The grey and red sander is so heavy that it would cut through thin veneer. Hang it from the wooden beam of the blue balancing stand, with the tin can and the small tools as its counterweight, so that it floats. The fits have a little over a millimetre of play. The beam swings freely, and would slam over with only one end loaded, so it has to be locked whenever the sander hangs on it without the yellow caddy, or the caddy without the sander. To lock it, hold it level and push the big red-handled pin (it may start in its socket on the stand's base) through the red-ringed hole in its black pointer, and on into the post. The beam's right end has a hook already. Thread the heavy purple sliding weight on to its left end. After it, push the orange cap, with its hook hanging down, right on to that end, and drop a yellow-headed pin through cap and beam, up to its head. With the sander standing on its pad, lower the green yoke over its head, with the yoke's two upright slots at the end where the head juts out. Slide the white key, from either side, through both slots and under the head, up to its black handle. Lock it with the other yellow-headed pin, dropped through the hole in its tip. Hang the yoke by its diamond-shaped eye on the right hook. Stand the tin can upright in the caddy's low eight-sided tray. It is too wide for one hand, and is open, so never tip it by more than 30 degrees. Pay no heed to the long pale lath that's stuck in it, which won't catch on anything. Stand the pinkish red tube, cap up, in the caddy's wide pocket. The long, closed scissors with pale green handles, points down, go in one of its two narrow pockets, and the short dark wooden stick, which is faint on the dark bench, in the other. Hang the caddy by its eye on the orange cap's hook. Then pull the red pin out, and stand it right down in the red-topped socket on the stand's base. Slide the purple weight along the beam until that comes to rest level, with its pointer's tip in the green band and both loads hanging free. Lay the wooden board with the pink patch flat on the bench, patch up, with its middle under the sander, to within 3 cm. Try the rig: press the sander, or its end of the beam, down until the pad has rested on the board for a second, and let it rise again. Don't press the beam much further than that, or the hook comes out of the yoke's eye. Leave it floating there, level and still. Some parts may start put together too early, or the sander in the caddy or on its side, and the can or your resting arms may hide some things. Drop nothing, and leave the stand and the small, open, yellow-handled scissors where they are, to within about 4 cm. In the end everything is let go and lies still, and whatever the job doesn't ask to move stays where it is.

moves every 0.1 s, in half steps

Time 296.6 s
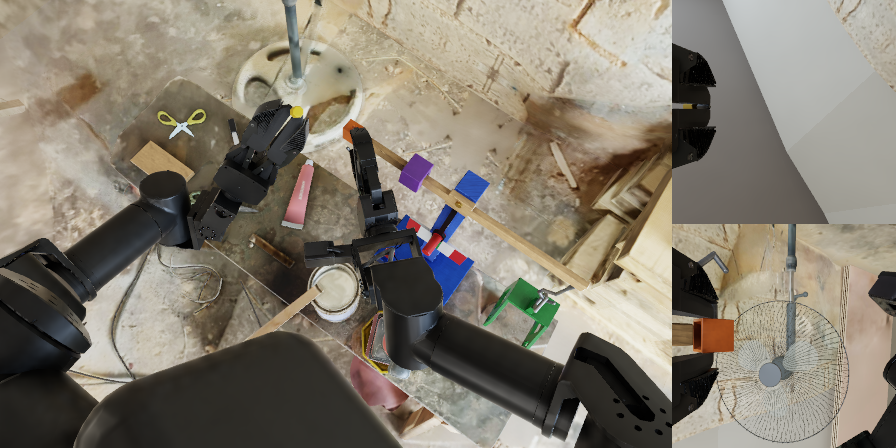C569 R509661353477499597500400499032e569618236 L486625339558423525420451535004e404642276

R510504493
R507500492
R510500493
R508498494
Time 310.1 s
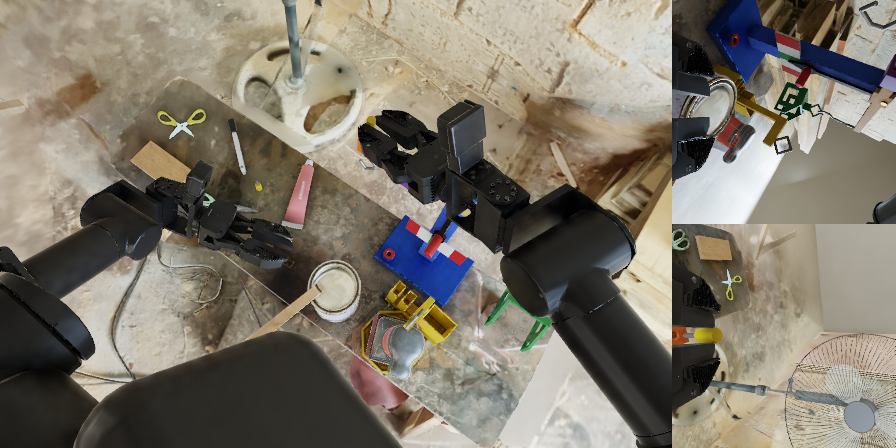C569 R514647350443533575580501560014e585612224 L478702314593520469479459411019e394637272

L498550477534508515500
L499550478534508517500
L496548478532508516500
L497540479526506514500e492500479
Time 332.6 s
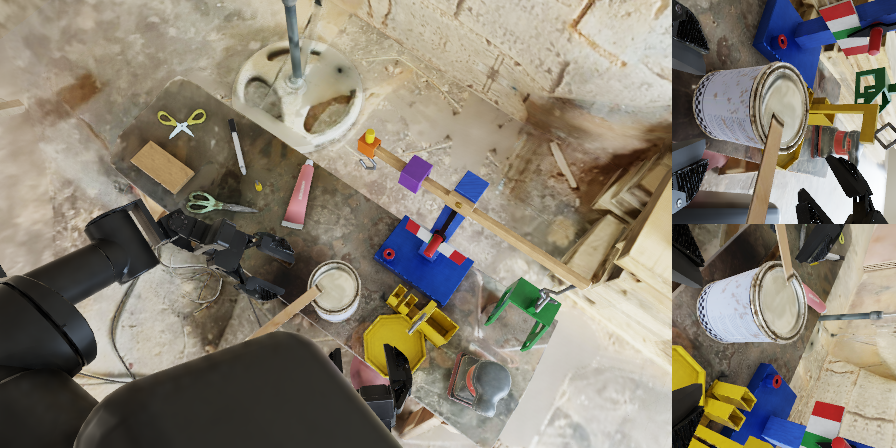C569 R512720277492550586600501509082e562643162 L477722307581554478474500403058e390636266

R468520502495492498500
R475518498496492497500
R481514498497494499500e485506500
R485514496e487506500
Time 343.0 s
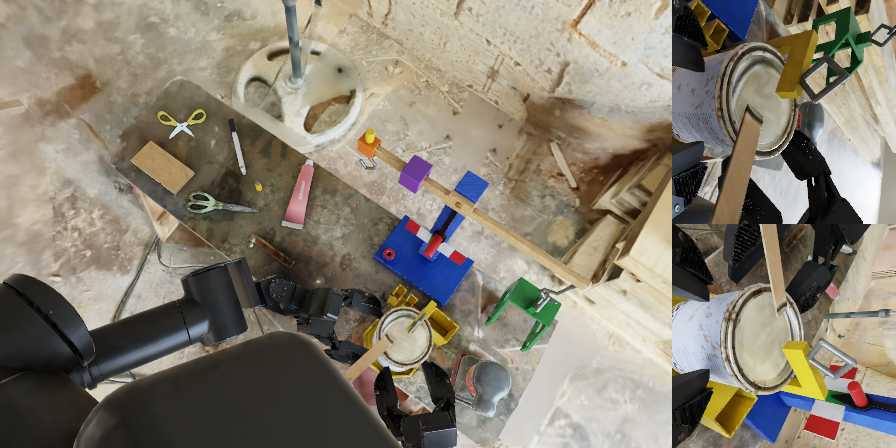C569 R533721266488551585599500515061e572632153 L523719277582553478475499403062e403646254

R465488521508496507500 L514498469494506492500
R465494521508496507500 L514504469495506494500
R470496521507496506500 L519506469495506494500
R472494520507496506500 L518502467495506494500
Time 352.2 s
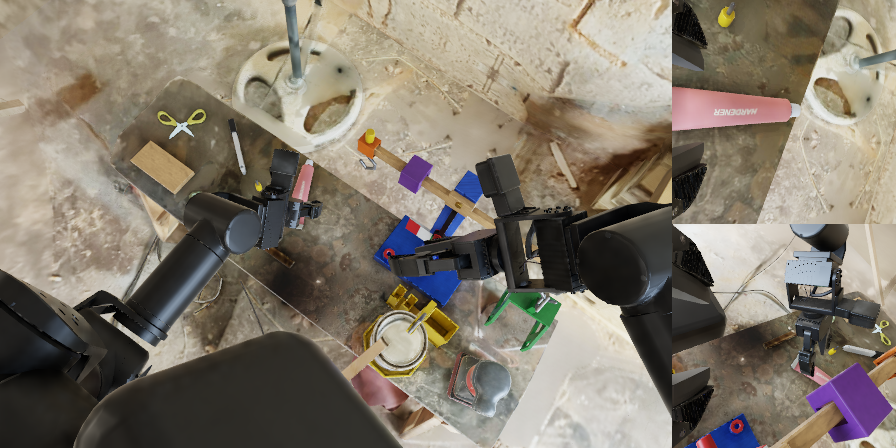C569 R527673304435573522573552544059e589608220 L476736358510583554598501479064e423652261

Le493498510
Le493498508
hold
hold
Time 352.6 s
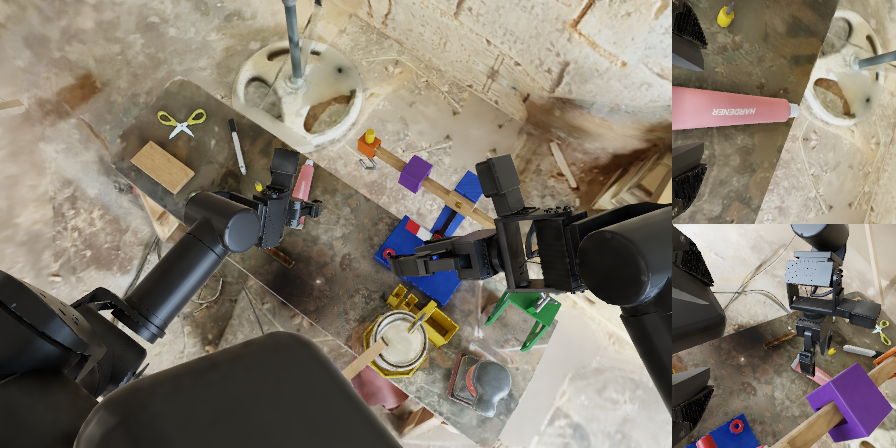C569 R527673304435573522573552544059e589608220 L476736358510583554598501480064e423652262

hold
L504514509
L506526517497500499500
L507530519
L506524522
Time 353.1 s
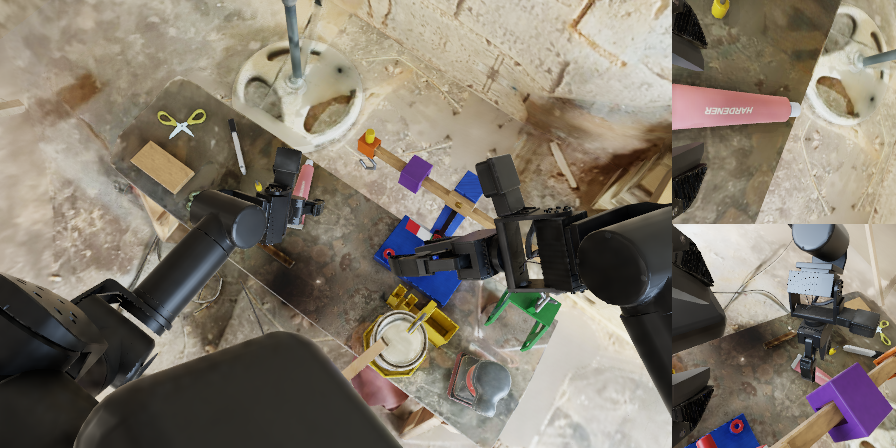C569 R527673304435573522573552544059e589608220 L477741361511584553598501480064e425652266

L505522515e501494530
L503518512e496492529
L501512511
L503510507
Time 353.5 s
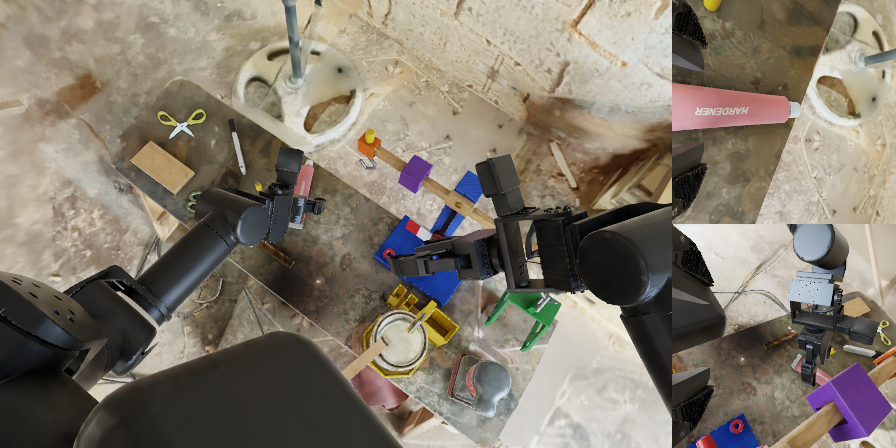C569 R527673304435573522573552544059e589608220 L477744363510584553598501480064e425651270

L503508507
L503508505
L503508507
L505508506e497494517
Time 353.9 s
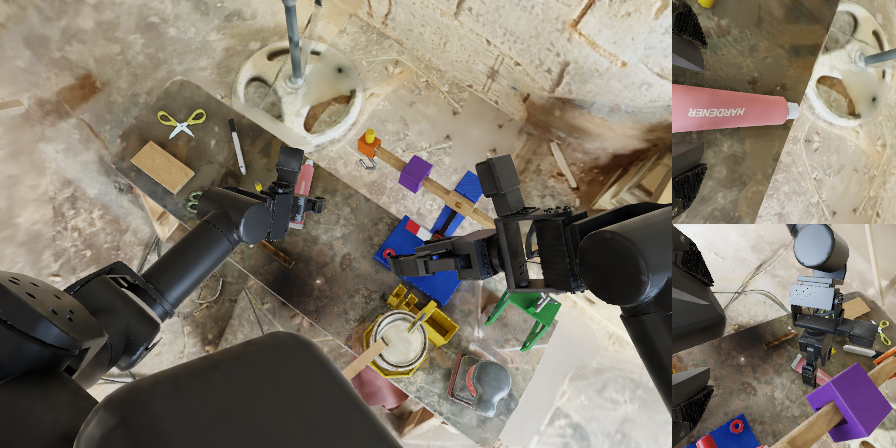C569 R527673304435573522573552544059e589608220 L478746364511584553598501480064e426650272

L504508505e497494517
L500504504
hold
hold
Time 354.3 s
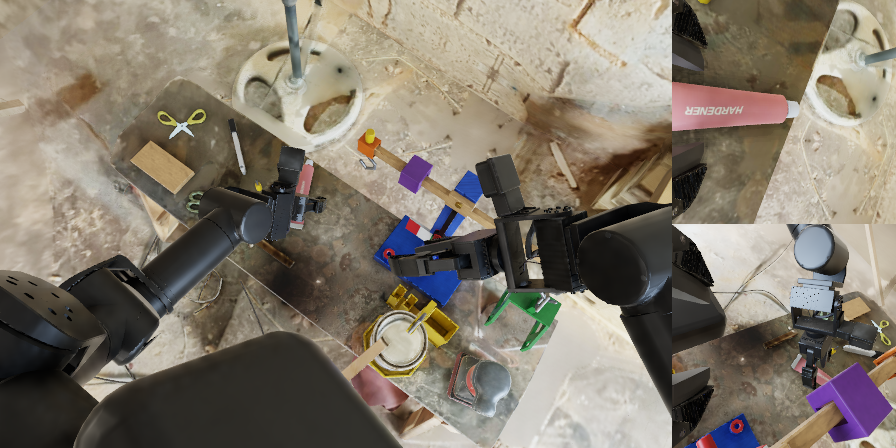C569 R527673304435573522573552544059e589608220 L478746365510584553598501480064e426650274

hold
hold
L500500500499500498460
L500500500499500498460
L498500501500500500460
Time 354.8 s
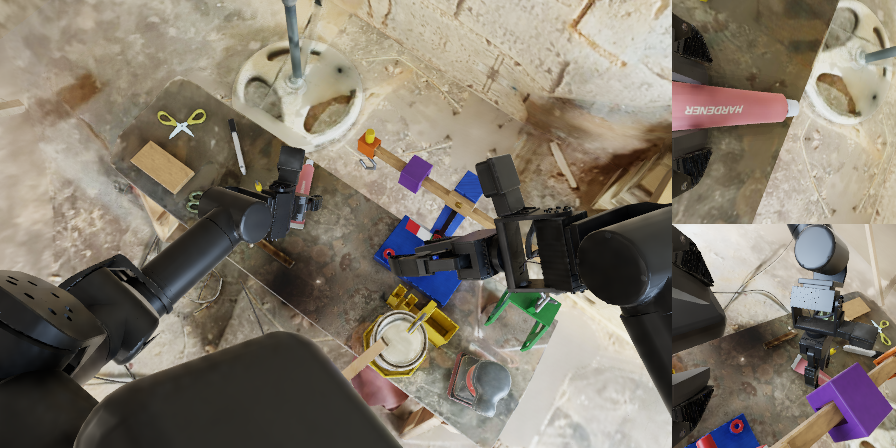C569 R527673304435573522573552544059e589608220 L478746365511584553598500479040e426650274

L498500501500500500461
L497502499500500500461
L497502499500500500461
L497484499
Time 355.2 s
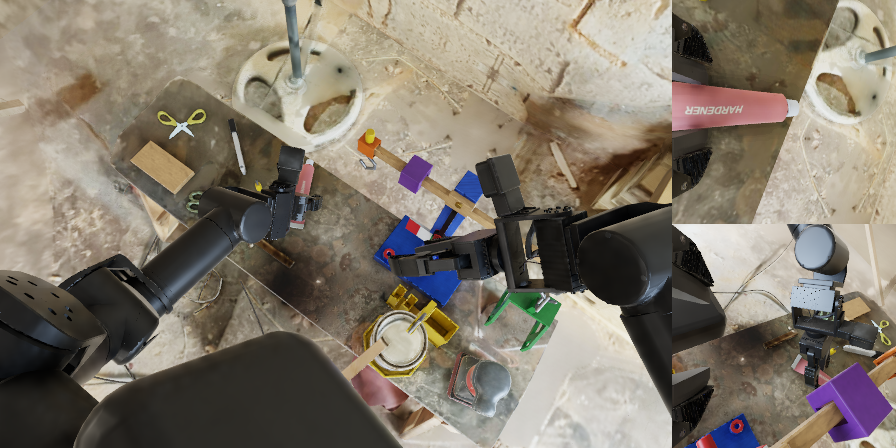C569 R527673304435573522573552544059e589608220 L478746365511584553598500479040e425650273

L497468499
L503450496504500498490
L506444489505502496490
L521448459513508490490
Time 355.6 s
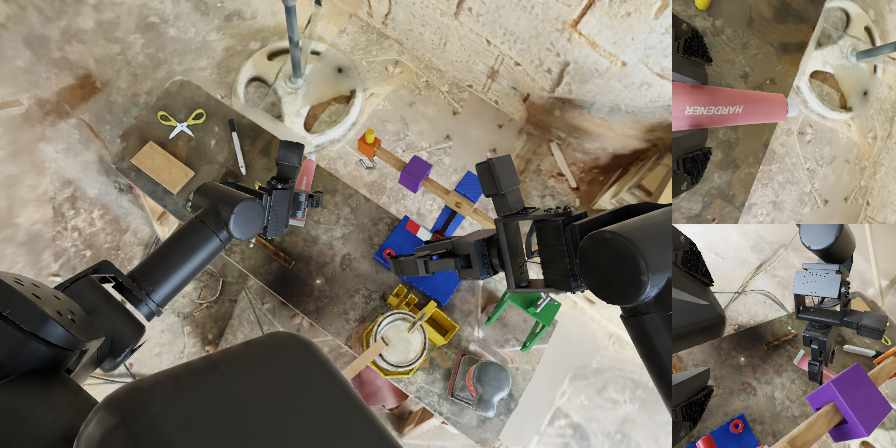C569 R527673304435573522573552544059e589608220 L480736363514582556597498478040e420650269

L529450440519512484490
L538456416519518480490
L539454413523518478490
L539452413524516480490
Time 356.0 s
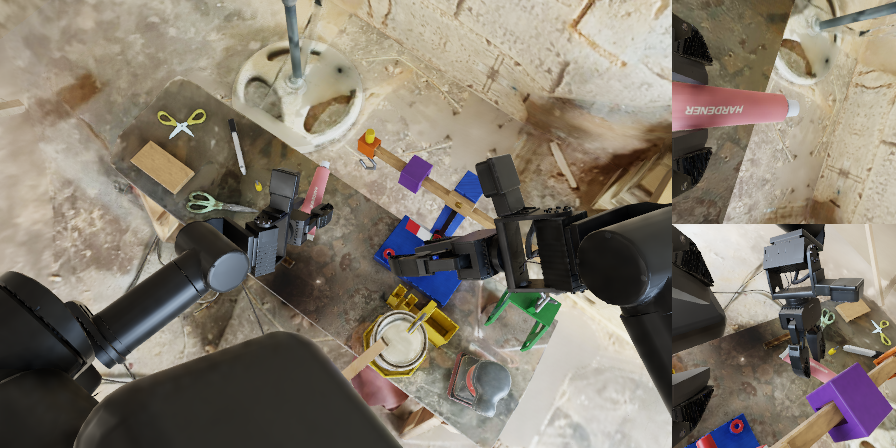C569 R527673304435573522573552544059e589608220 L488725350532568566593488466040e409649255

L542454410522518481490
L543452413523518478490
L542452414523518478490
L542454410521516479490
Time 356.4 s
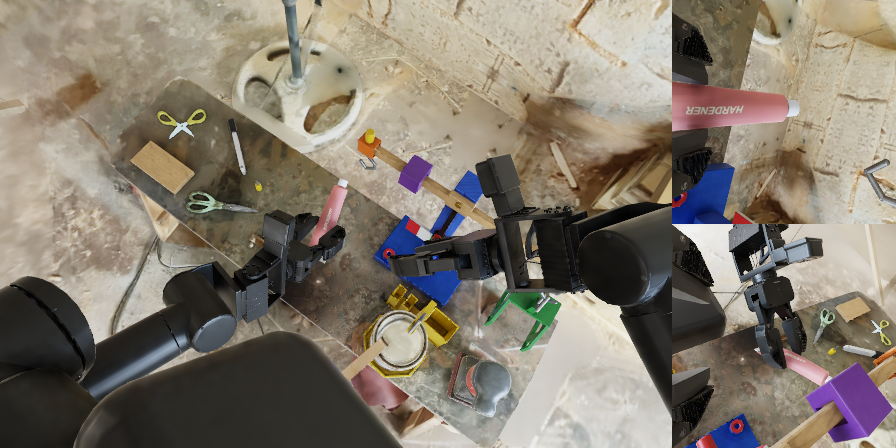C569 R527673304435573522573552544059e589608220 L497714334550549571586482452040e402645243

L544450411521516479490
L545450413521518479490
L542454414521518479490
L542454414523516478490
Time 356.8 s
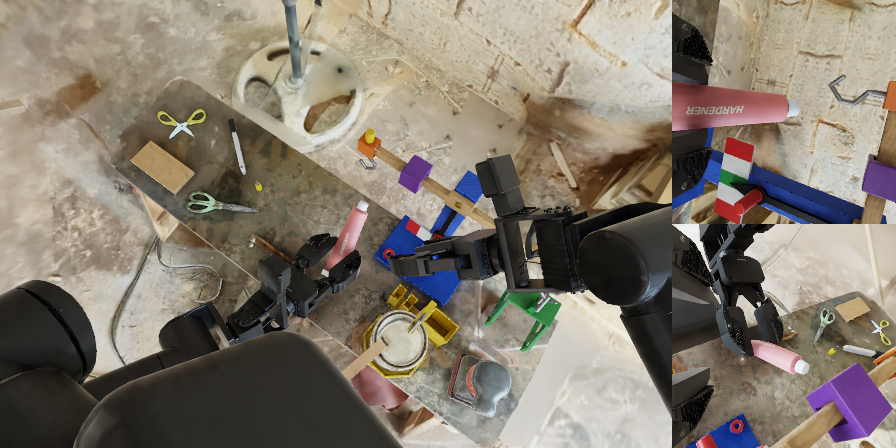C569 R527673304435573522573552544059e589608220 L506702317565528570576478438040e401643235

L542454416523516478490e507500486
L541456421519516480490e507504497
L539458429518516483490
L529468449516510486490
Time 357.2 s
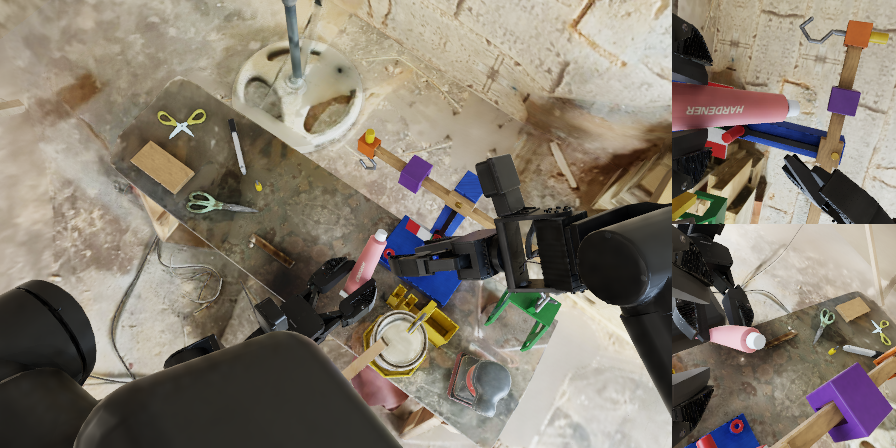C569 R527673304435573522573552544059e589608220 L514694302575508566566478428040e403644233

L521478466509506491490
L511488486505502496490e501504513
L505494496e496502515
hold
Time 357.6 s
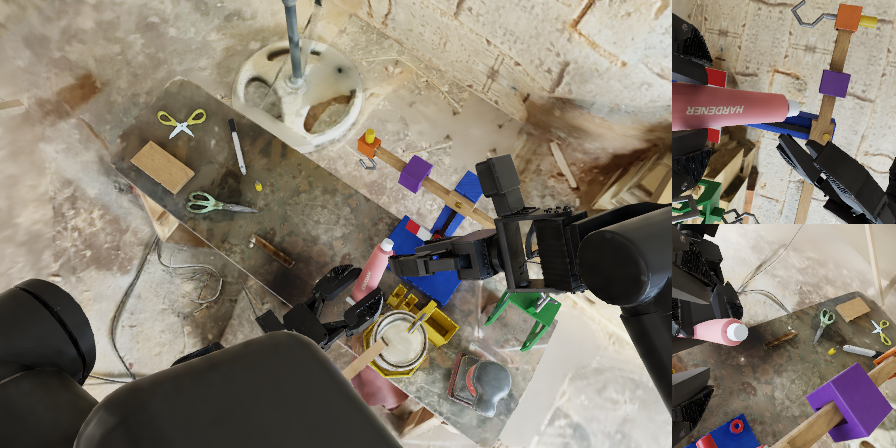C569 R527673304435573522573552544059e589608220 L516692299576504564564479426040e404645234

hold
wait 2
R486512504500500500507
R473524508
R465530505
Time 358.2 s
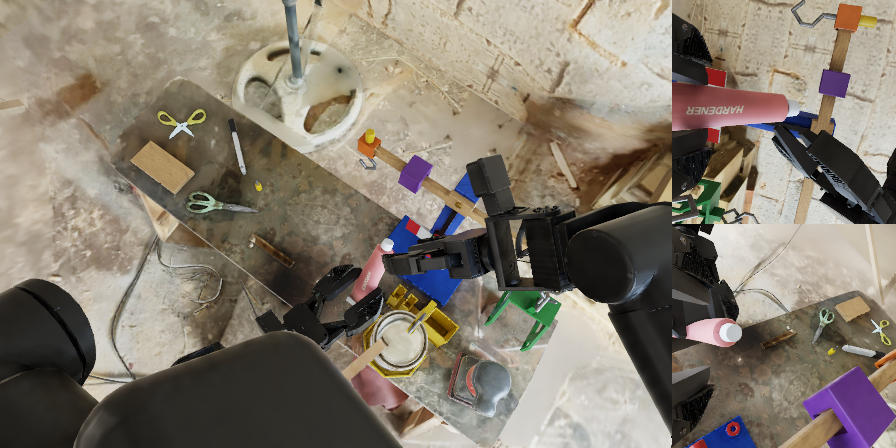C569 R524676305436573522573551544057e588610222 L516692299576504565564479426040e404645234

R473526504498498501500
R480522505
R484518503
R489512501
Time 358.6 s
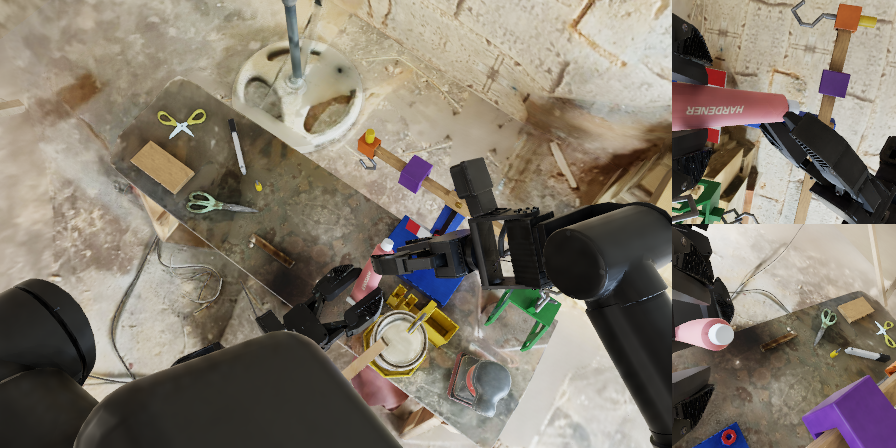C569 R520679306435573521573552544056e585612223 L516692299576504565564479426040e404645234

R489510501
R488510503
R488514503
R490514502
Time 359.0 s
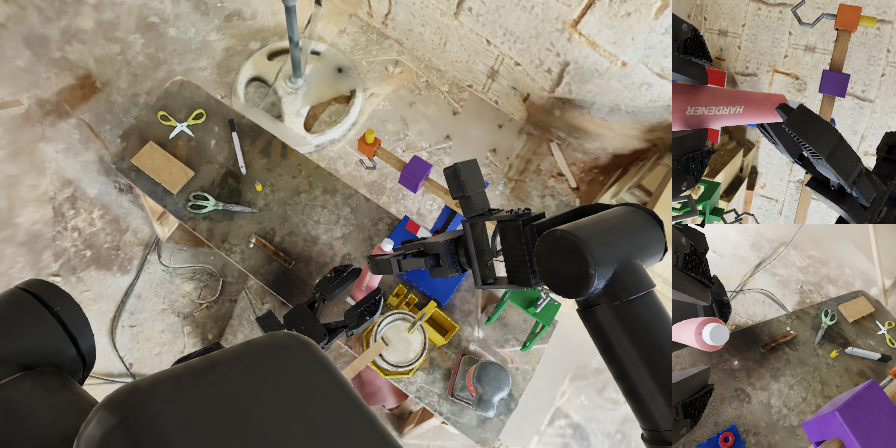C569 R519681306435573521573552544056e584613224 L516692299576504565564479426040e404645234

R489512501
R492506502
R496504500
hold
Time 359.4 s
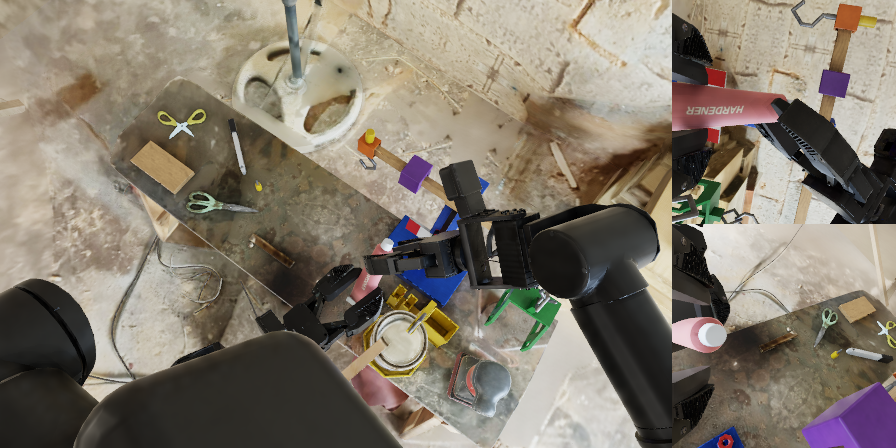C569 R518682306435573521573552544056e583613224 L516692299576504565564479426040e404645234

hold
R498502501500500500490
hold
R498500501500500500460
R500500500500500500460
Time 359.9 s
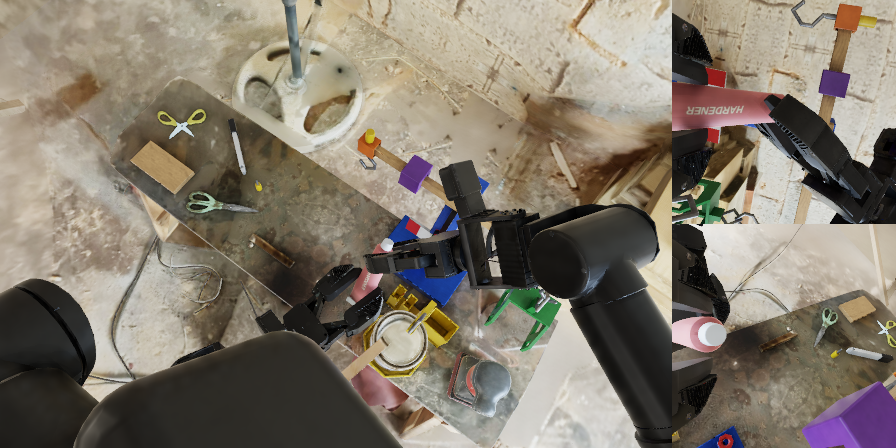C569 R518682306435573521573552544035e583613224 L516692299576504565564479426040e404645234

R499500498500500500460
R500502500500500500471
R500502500500500500471
R500502500500500500471
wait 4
L500500500500500500515
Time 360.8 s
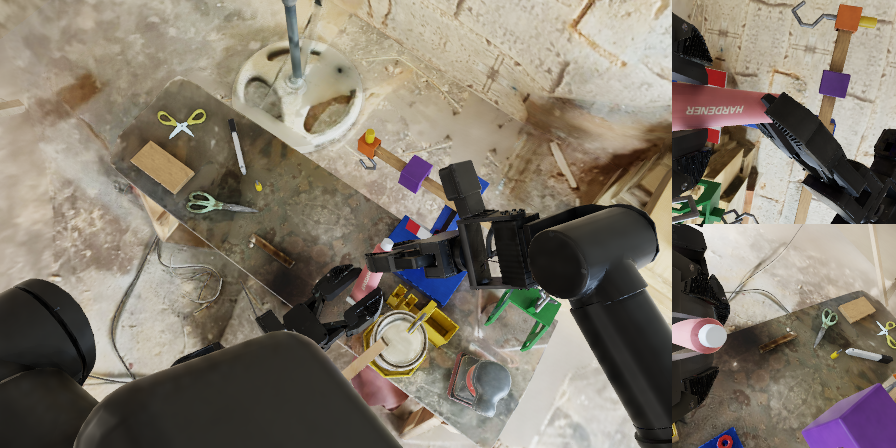C569 R517682306435573521573552544029e583613224 L516692299576504565564479426040e404645234

L500498500500500500515
L500498500500500500513
R497496499 L500502500500500500506
R498496501 L500506500
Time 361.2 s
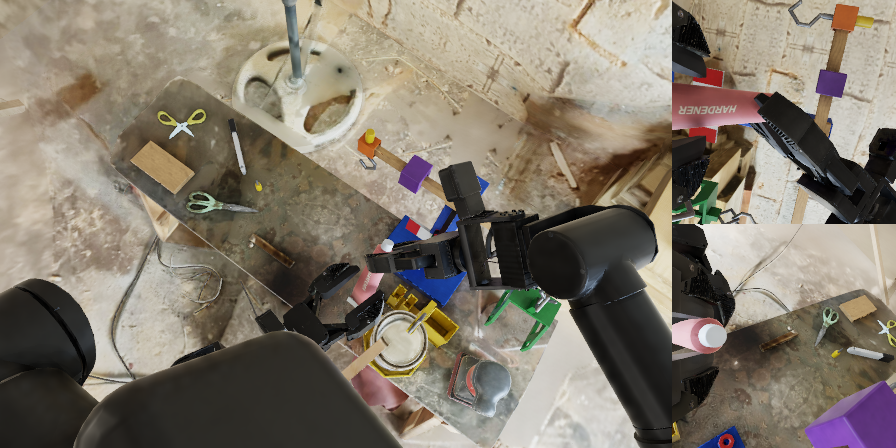C569 R518683306435573521573552544029e583614224 L516691299576503565564479426053e404645234

L499506498
L499504498
L499504498
L484504485
L469504472
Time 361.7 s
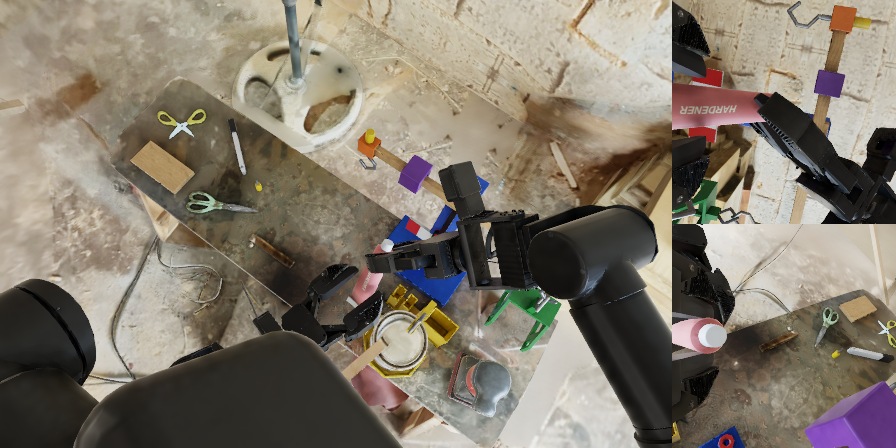C569 R518683306435573521573552544029e584613224 L514690298576502565564478426053e403644234

R508484494502498499490 L449510462495496503500
R518470487504498498490 L437514461491492504500
R515476491 L457514474493494503500e473480489
R523466487505498497490 L476518496488488503500
